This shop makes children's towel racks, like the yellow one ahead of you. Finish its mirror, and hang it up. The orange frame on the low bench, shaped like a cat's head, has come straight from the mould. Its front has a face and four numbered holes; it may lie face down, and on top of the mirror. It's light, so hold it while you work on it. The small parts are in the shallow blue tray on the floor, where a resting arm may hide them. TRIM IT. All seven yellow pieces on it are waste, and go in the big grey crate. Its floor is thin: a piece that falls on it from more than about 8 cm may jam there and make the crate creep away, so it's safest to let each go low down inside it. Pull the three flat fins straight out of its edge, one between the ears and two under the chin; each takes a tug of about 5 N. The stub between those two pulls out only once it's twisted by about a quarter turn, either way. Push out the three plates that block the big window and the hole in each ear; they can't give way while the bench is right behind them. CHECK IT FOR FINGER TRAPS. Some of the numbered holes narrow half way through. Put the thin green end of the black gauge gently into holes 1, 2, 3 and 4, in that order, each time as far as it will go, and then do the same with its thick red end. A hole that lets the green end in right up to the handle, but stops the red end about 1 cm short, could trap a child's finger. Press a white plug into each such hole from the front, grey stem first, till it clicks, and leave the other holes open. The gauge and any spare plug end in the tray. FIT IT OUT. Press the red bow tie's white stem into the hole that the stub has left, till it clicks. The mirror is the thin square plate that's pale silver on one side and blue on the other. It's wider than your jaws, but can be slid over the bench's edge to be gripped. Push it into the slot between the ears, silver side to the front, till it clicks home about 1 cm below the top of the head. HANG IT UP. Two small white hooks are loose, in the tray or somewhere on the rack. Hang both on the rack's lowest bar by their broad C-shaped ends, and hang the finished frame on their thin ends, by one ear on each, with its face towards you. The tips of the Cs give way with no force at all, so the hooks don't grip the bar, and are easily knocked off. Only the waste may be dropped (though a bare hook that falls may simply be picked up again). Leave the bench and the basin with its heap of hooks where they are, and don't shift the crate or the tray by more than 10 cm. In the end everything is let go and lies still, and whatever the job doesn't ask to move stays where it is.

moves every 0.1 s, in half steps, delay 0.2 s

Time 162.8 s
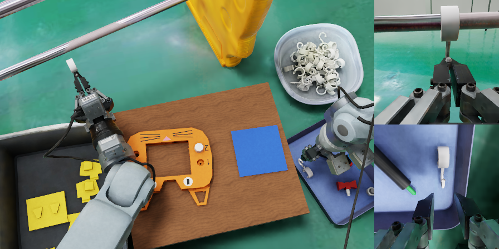C570 R584782330489599503416493446024e632633298 L439718362453500588588500547003e437692218

hold
R500506500500500498491 L496502507
R498514500500502498490 L492502517
R497530497500504498493 L485500531500500498497
R498540500500506498500 L481498539
R500528498 L484498527
R502524500500502498500 L488500518500500498497
R502524502503502497500 L490502516
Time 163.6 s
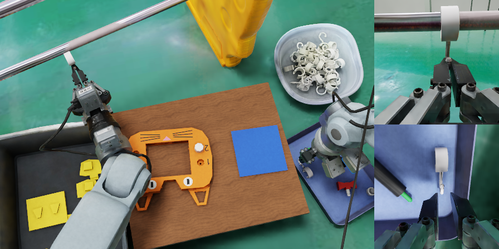C570 R583788329490599503415494448016e630636299 L436718368454500589589499546003e437692221

R500520502 L493498515
R500514500 L493498515
R500512502 L493500515
R498510502 L491498512
R498510500 L491498512
